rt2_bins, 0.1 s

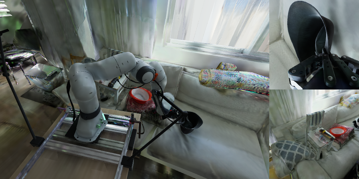R 337 -609 132, -4 -72 -69, -4 69 -72, 4. Camera -488 -376 1135, 74 16 -65, 21 -98 0

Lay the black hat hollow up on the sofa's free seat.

0 128 128 125 128 128 128 255
